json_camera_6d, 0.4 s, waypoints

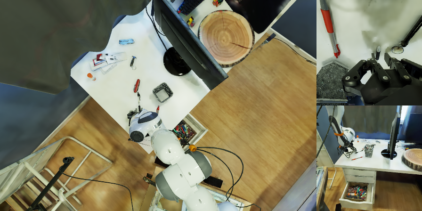R -120 29 1455, -4 -37 93, -100 9 -1, 33. Camera 1474, 0 -10 -99
{"arm": {"position": [-0.120, 0.029, 1.455], "rotation": [0.079, 0.925, 0.371, -0.996, 0.090, -0.010], "gripper": 0.033}}

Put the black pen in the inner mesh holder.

{"arm": {"position": [-0.119, 0.024, 1.463], "rotation": [0.083, 0.924, 0.372, -0.996, 0.093, -0.008], "gripper": 0.032}}
